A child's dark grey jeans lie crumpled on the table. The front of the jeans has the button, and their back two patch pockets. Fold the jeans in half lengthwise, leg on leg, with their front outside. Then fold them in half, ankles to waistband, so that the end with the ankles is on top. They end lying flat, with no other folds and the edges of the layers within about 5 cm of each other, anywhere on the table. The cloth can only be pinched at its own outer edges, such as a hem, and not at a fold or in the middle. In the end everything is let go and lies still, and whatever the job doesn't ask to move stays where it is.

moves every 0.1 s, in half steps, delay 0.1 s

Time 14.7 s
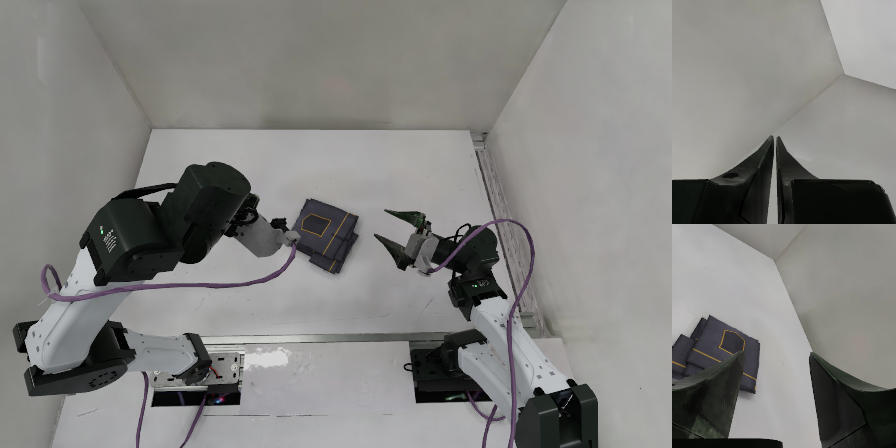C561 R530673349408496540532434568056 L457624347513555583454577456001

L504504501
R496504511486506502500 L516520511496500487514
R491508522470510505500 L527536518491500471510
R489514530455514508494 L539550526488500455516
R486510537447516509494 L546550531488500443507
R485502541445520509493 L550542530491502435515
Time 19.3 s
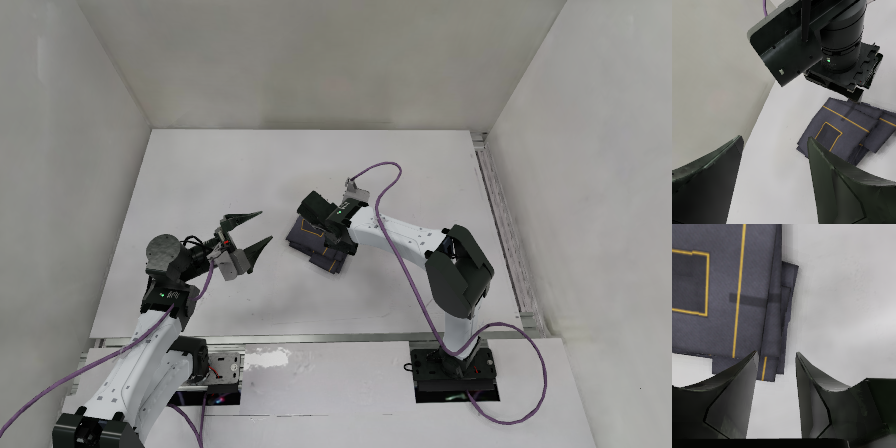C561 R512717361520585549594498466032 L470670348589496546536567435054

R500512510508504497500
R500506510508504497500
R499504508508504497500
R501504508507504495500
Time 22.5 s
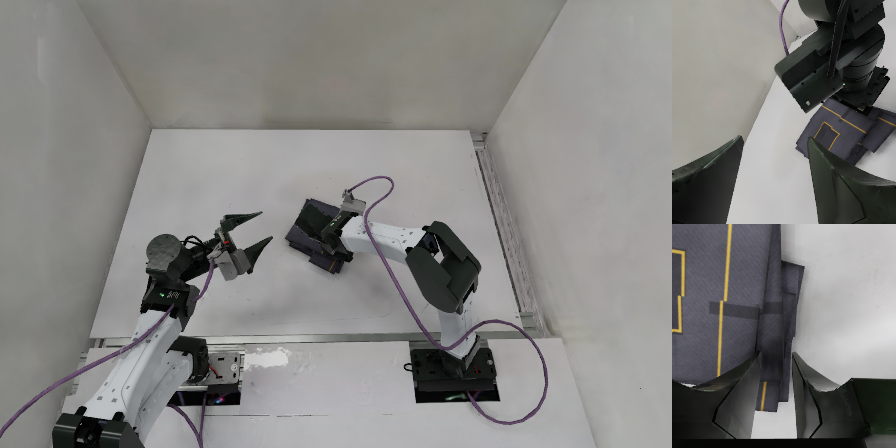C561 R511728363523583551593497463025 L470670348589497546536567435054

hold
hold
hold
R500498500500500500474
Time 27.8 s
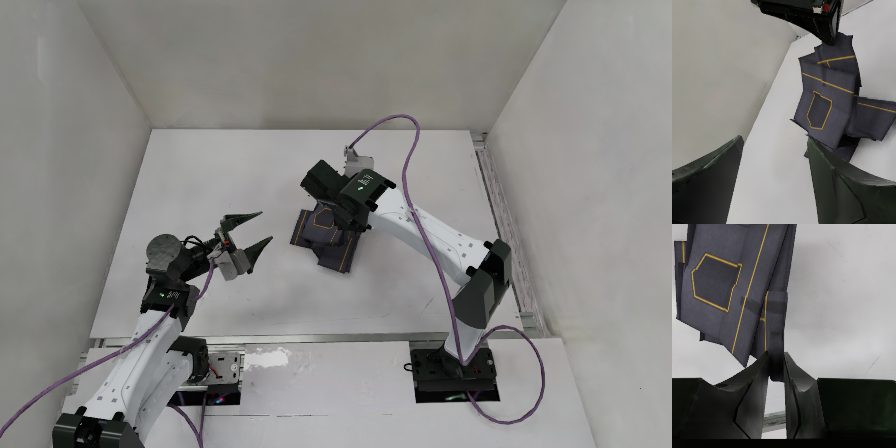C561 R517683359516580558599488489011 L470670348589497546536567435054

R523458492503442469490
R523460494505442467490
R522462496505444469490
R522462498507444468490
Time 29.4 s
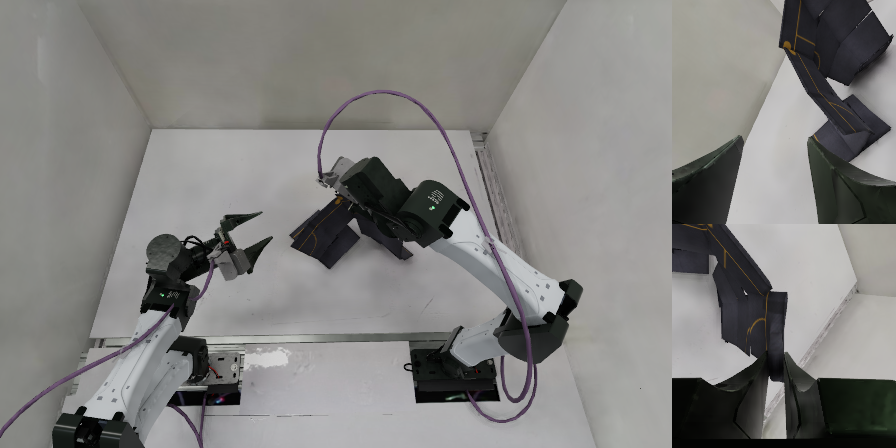C561 R533656354493565575544434561011 L470670348589497546536567435054

R504460512520452462490
R502460510522454462490
R500458510522454462490
R500458510522454462490
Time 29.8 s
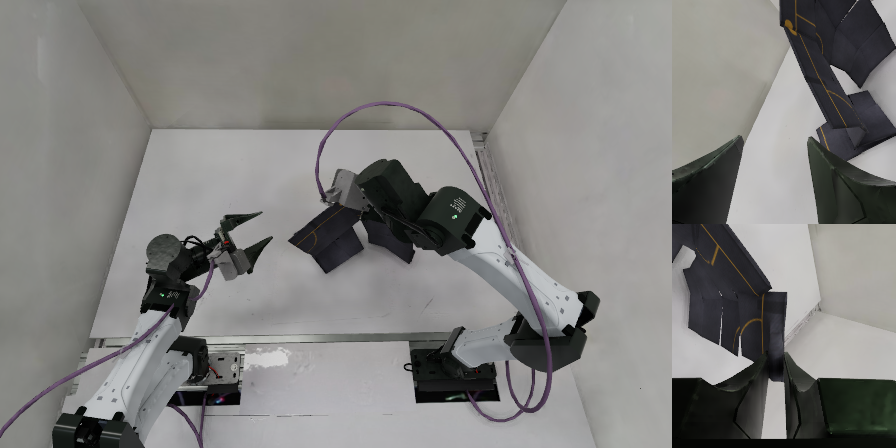C561 R536650354489561578522425562011 L470670348589497546536567435054

R500456510524456461490
R497458509524456461490
R495458507526458459490
R493458507526458459490
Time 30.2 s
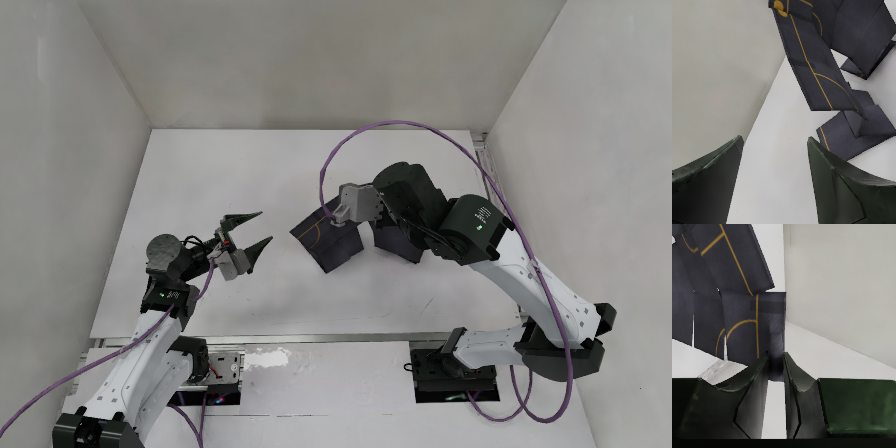C561 R539643353483556581497417556011 L470670348589497546536567435054

R493458507528460459490
R493456507528460459490
R493456505528462459490
R490454504530462459490
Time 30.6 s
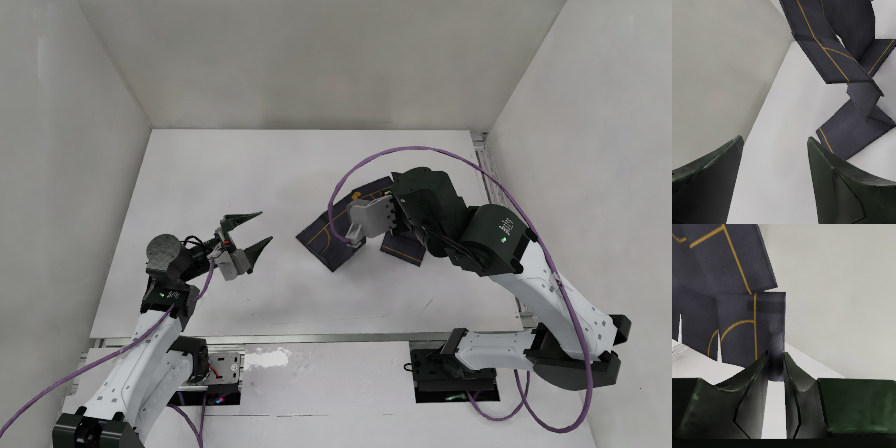C561 R543635352478549584470414542011 L470670348589497546536567435054

R490456502529462457490
R488458500531464456490
R488456500531464456490
R486456498531466456490
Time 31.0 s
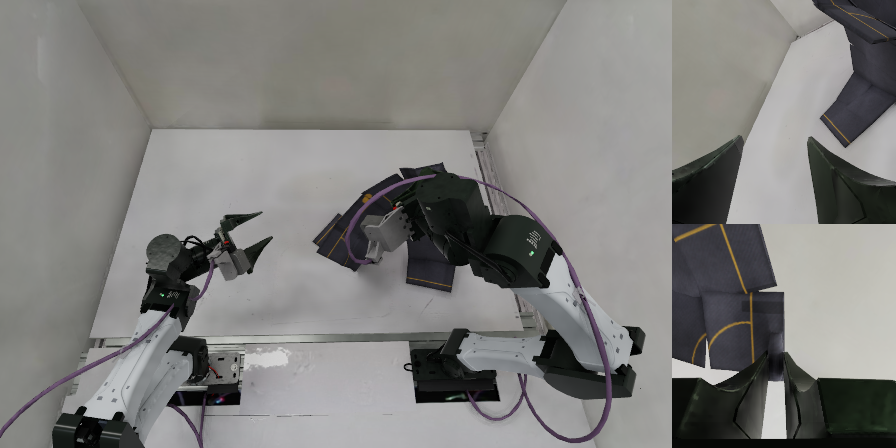C561 R546629350474543586448418525011 L470670348589497546536567435054

R481468505523474468490
R475482508517482479490
R470494513510488488490
R468500516505492495490
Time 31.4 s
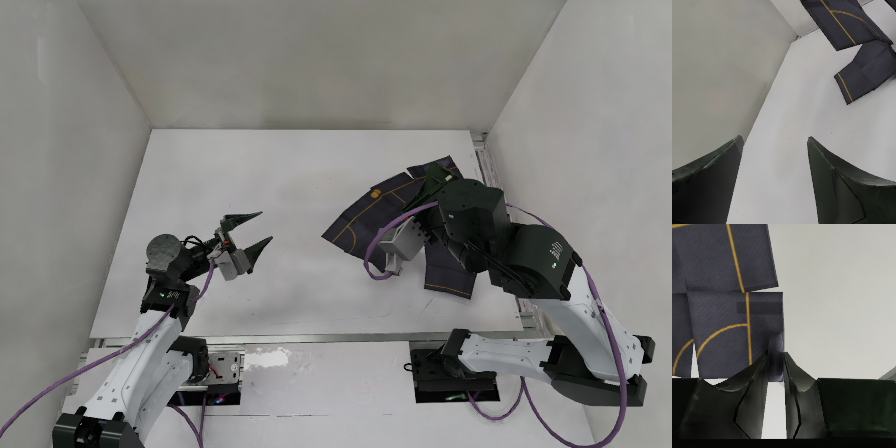C561 R547625349472540587438423516011 L470670348589497546536567435055

R470502515504494497490
R472502513504494499490
R474502513
R477502510
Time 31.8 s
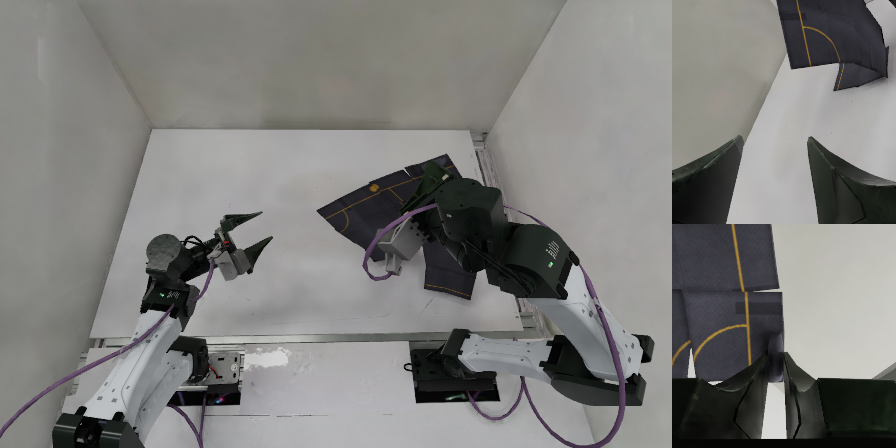C561 R545625351472540587436424514011 L470670348589497546536567435055

R485498507
R492498501
hold
hold
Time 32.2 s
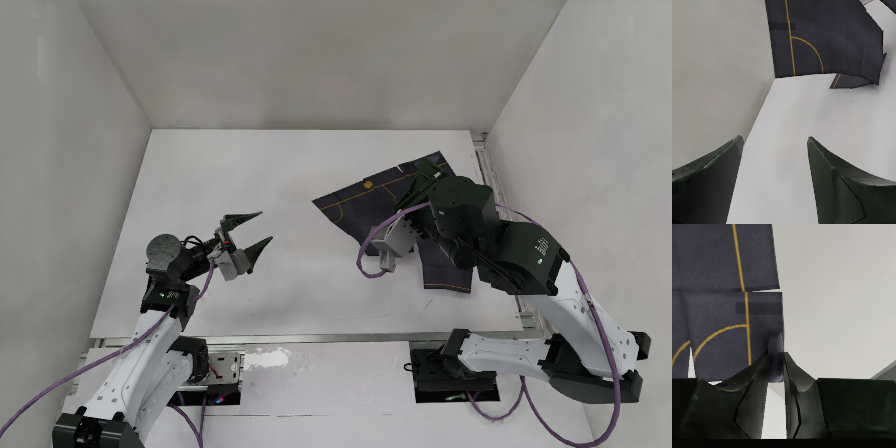C561 R543625352470539587437424512011 L470670348589497546536567435055

hold
hold
R504500497
R504500499
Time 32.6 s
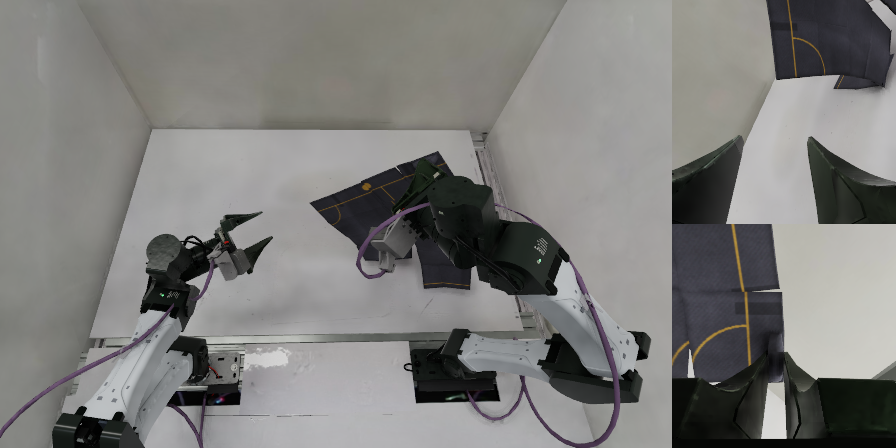C561 R543625352470539587437424512011 L470670348589497546536567435055

R504500499
R504500499
hold
hold
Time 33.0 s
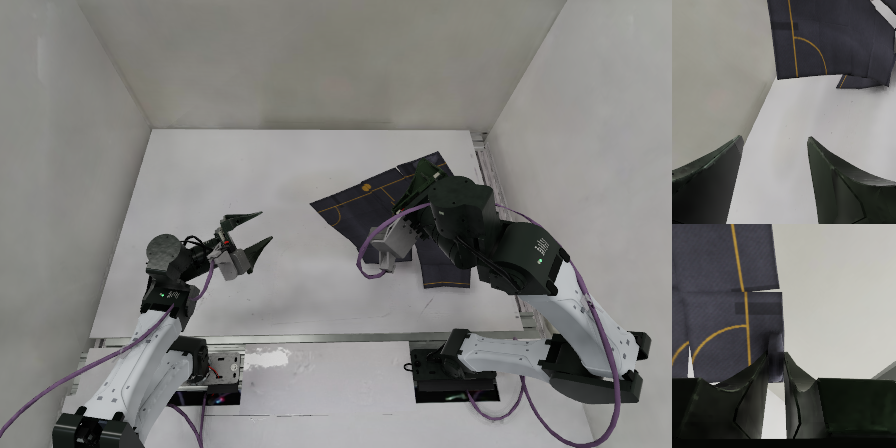C561 R543625351469539587437423512011 L470670348589497546536567435055

hold
hold
hold
hold
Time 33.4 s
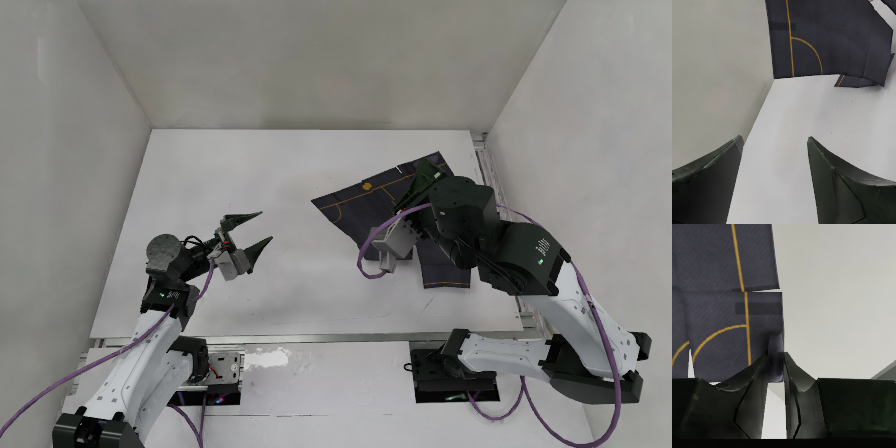C561 R543625351469539587437423512011 L470670348589497546536567435055

hold
hold
hold
hold
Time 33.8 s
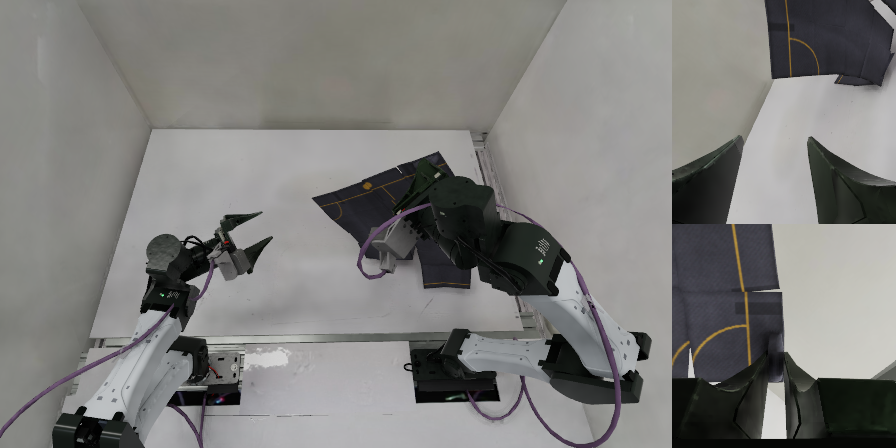C561 R543625351469539587437424512011 L470670348589497546536567435055

hold
hold
hold
hold
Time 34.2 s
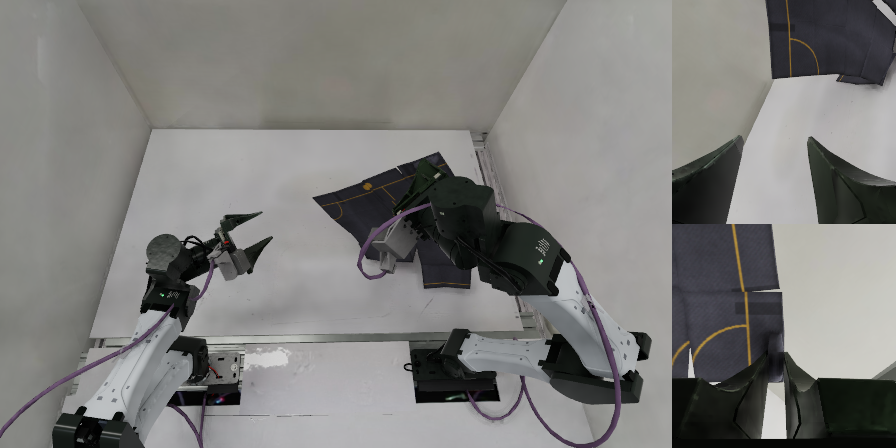C561 R543625351469539587436424512011 L470670348589497546536567435055

hold
hold
hold
hold
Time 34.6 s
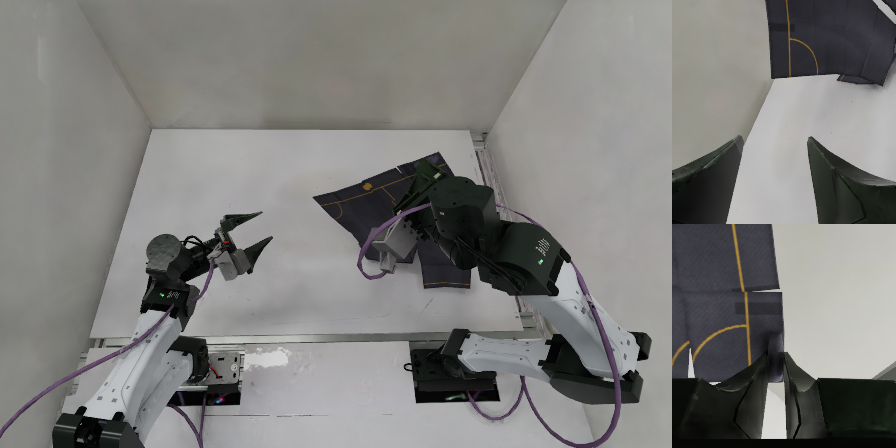C561 R543625351469539587436424512011 L470670348589497546536567435055

hold
hold
hold
hold
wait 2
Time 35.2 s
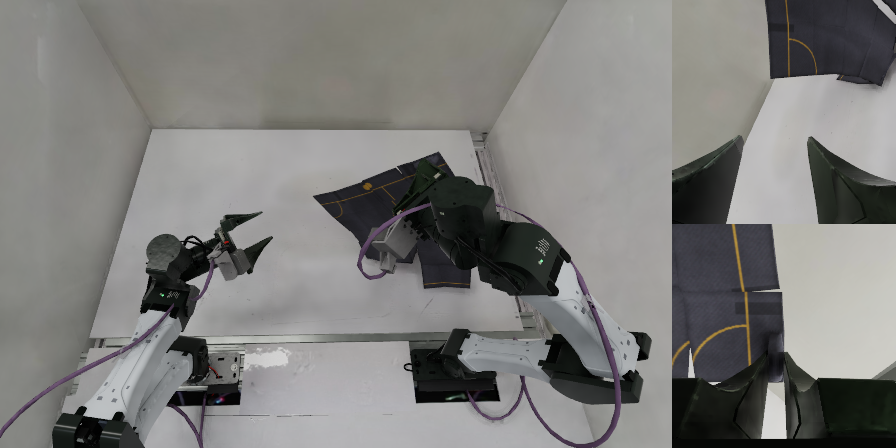C561 R543625351469539587436424512011 L470671348589497545536567435055

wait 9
L520490509500502498500
L537478516501506496500
L555468523501506494500
L564452530503506493500
L562438530507502491500
L562434530508500488500
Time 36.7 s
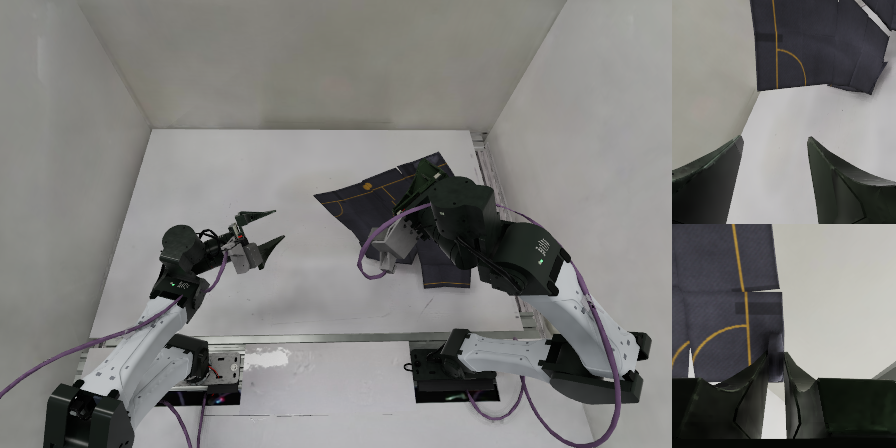C561 R543625351469539587436424512011 L480670351592498540532564430055

L542448521507498491500
L538452522507498491500
L534456523507498491500
L539458524507498491500
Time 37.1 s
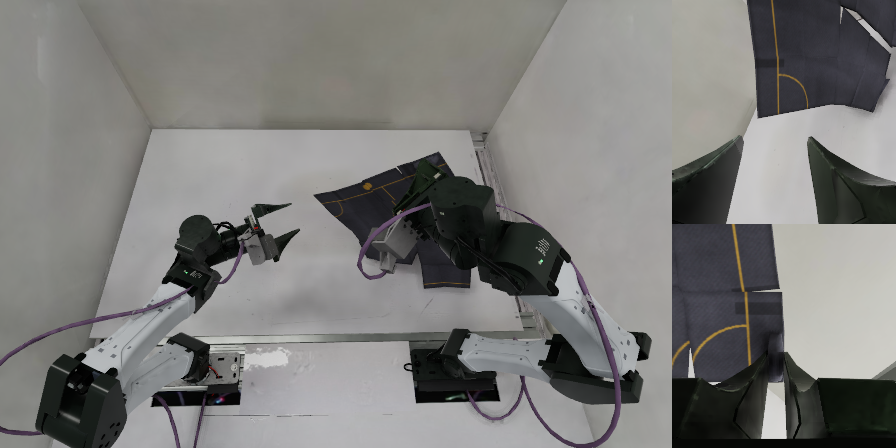C561 R543625351469539587436424512011 L486668354592497539532563430055

L531462517507498491500
L523464516507498491500
L517466519509498490500
L519468519507498493500
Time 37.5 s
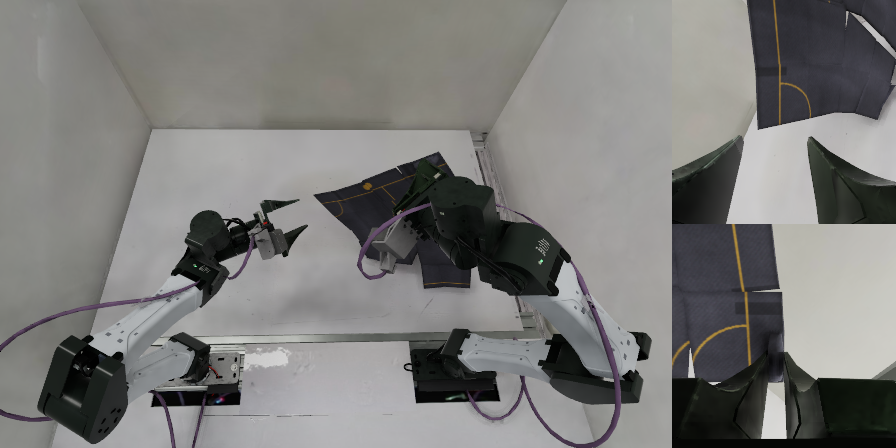C561 R543625351469539587436424512011 L489669356592497540533563430055

L519470519507498493500
L521468515507500493500
L519466517509500492500
L519468517509500492500
